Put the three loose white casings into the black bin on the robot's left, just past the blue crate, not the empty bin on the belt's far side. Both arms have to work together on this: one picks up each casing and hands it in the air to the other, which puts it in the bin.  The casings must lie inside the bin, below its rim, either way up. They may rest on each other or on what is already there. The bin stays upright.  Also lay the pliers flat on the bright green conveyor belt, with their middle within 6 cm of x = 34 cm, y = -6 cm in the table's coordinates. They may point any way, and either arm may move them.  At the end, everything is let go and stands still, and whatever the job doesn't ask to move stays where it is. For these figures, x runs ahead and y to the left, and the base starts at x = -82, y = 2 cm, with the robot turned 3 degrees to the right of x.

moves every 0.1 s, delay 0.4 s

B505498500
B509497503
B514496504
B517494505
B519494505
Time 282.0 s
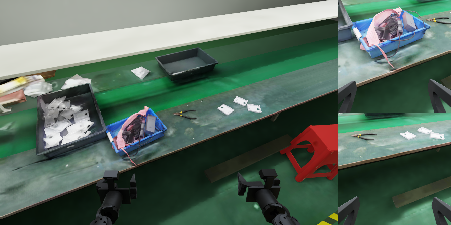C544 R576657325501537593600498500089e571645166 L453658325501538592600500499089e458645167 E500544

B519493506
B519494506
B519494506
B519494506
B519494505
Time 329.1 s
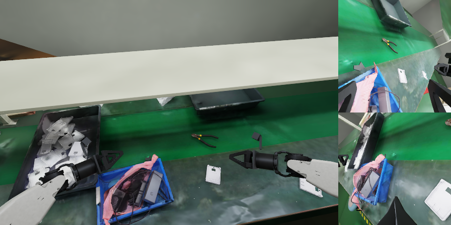C544 R560652342420544541559573535008e663583242 L448646342574526562555423467089e373611207 E500544

R489514501490505487534
R489516500490505487518
R488516500491505487507
R488516500491505487500
R488516500491506487500
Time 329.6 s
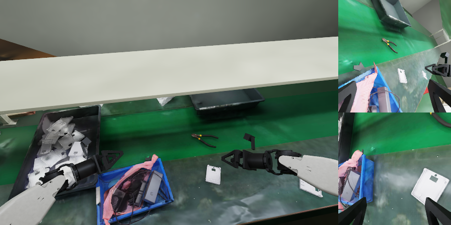C544 R559662343438567540577562516083e660586246 L448645342574526562554423467089e373611207 E500544

R488516501491506487500e480522519
R488516502492506487500e478524519
R488518501492507487500
R489524496490507486500
R489521499491507486500
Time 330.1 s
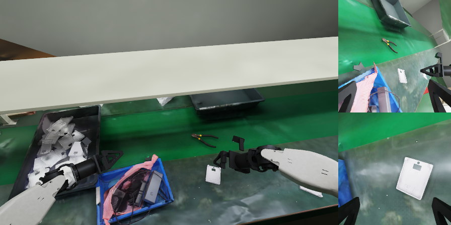C544 R556670343462586533591541497088e653592256 L448645342574526562554423467089e373611207 E500544

R489518503493507486500
R489515504494507487500
R495512506495507486500e475452558
R501508512496508485500e473452551
R502507514498506487500e470458542
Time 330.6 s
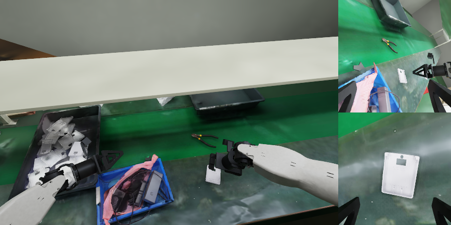C544 R553681342488597522597516481088e642598267 L448645342574526562554423467089e374610207 E500544

R498506512499504491500e474474529 L499494502
R495501510500501497500 L500493502
R495499505
R504507500 L500505499
R503510498499500498500 L500505499
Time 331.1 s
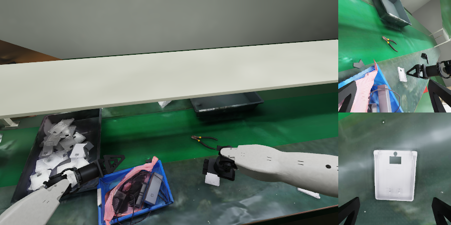C545 R554696341504598517596500474088e636596278 L450653339574526562554422468089e377616204 E500544

R502507496 L500504499
R499503498e499506496 L501502499
Re500505496
R500501497
R501501496
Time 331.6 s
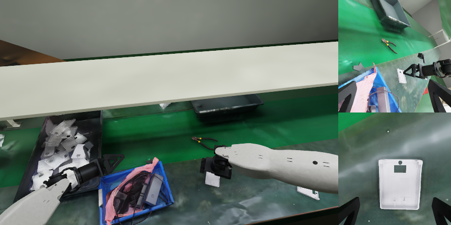C545 R554700342504598517596501472088e634598280 L450656338574526562554423467089e378617203 E500544

R501501497
hold
hold
hold
hold
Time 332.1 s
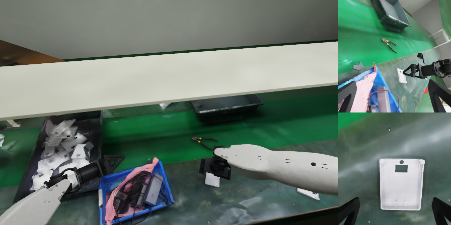C545 R553700342504598517596501473088e633600280 L451656338574526562554423467089e378618203 E500544

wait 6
R502502502
R505507505500501500500
R507511506e498517488
R506512505e498522485
R503512498
R504514492
R501510496
R499506501e497510494
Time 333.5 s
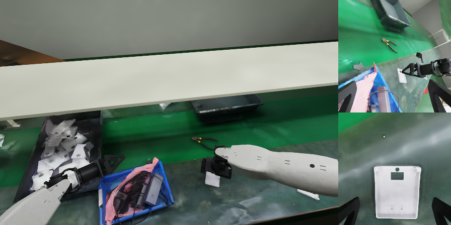C545 R555702346503598519596502472088e633603278 L451656338574526562554423467089e378618203 E500544

R498505502e496512492
R498508497
R500509494
R499505498
R499502501
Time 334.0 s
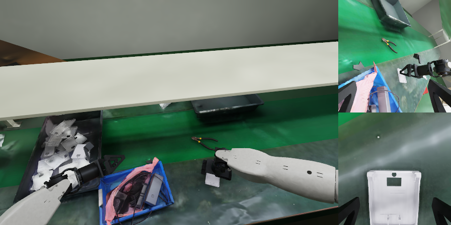C545 R556706346504598519596502472088e632608275 L451656338574526562554423467089e378618203 E500544

Re498504496
Re499504496
hold
hold
hold
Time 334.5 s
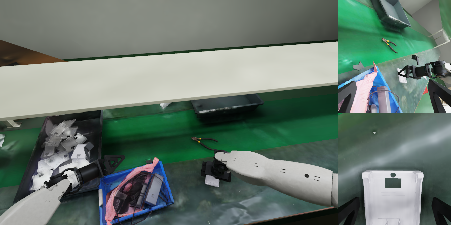C545 R556710344505598517596500472088e631610273 L451656338574526562554423467089e378618203 E500544

R499498501
R500498501
R500498501
hold
hold
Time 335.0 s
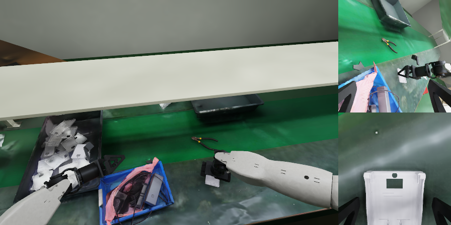C545 R556710344504598517596501472088e630612273 L451656338574526562554423467089e378618203 E500544

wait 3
R500499500
R499500500
R499500500500501500460
R499499500500501500460
R499499499500500500460
R500498500501500500460
R500499500500500500460
R500499500500501500460
hold
R500488500 L501495499
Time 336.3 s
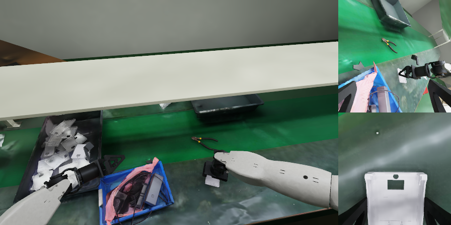C545 R556710344504598517596500472067e630611273 L451656338574526562554423467089e378618203 E500544

R500476500 L503491497
R498469501501498504490 L507489495
R500463510505498507490 L511488493500501499500
R500465508508498512490e526494477 L515491491500502496500
R500470500508496515490e529497469 L517493490500503494500
R498477491507495518490 L520495490500503493500
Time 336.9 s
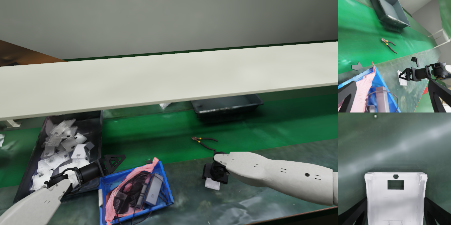C545 R554707340503599515596501473067e633607273 L452654338574525562554423467089e378618203 E500544

R500483484505495516490 L523497489500503492500
R498479490507496516490 L524498489500504492500
R494473496508496517490e519498471 L523497491500504492500
R492473496508496517490e516501471 L522498492500504493500e514514497
R491478491508496518490 L523496493500503493500e516515498
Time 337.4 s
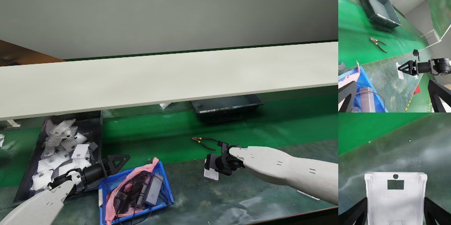C545 R551691343475592529593531481067e644603265 L460651334579518559546419464089e380620202 E500544

R490484484506495517490 L524498493500504493500
R492482489507496516490 L524499492500504493500
R491477495509496516490 L522499494500504493500
R489475496509496517490e506503482 L522499494500504493500
R488477494508496517490e503507483 L523500494500505493500
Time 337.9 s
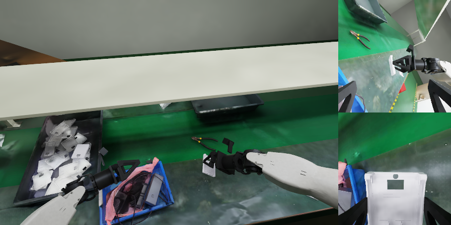C545 R545678341444574538579561496067e652601254 L472650329585507553532414461089e386626201 E500544

R487482490507496517490 L523499494500504493500
R486485488507496516490 L522499496500504493500
R486482493508496516490 L523499495500505493500
R485479496509497517490 L523500497499505494500
R485479498509497517490 L523499498500504494500e521514504
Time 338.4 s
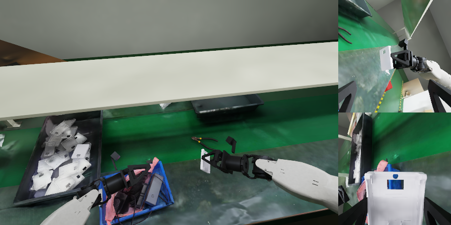C545 R538664340422546543555582513067e655602247 L483651325588496547518411459089e392632202 E500544

R481481496508496517490 L523497500500504494500e522515505
R480482496508496517490 L524497500500504493500
R480483498508497517490e483522499 L522496503500503496500
R481485499507498515490e482523499 L517496507
R485492498505498511490 L511495506
